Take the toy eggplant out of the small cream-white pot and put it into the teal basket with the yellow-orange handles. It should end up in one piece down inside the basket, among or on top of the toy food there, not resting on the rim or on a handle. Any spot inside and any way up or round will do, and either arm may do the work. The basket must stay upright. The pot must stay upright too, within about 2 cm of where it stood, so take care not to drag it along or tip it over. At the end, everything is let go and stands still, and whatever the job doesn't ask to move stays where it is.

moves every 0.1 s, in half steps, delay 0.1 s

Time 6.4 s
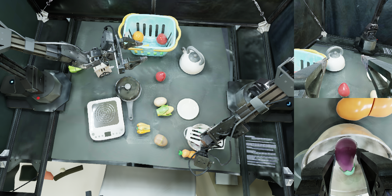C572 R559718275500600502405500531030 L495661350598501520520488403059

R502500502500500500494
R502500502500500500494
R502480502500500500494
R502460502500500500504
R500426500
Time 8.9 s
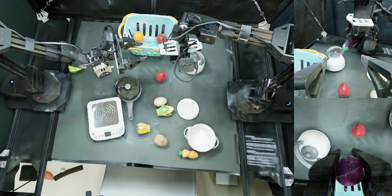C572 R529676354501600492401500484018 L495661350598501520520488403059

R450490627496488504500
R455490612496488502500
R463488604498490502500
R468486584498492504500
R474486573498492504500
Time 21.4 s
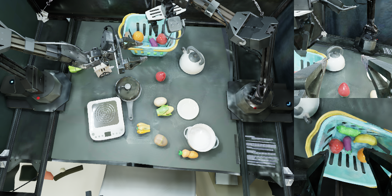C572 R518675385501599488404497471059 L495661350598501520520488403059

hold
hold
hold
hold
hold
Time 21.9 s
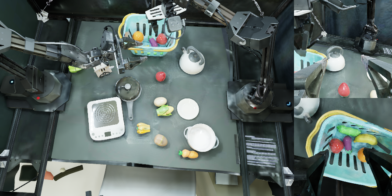C572 R518674385501599488404497471059 L495661350598501520520488403059

hold
hold
hold
hold
hold
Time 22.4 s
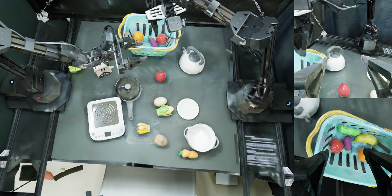C572 R518674385501599488404497471059 L495661350598501520520488403059

done
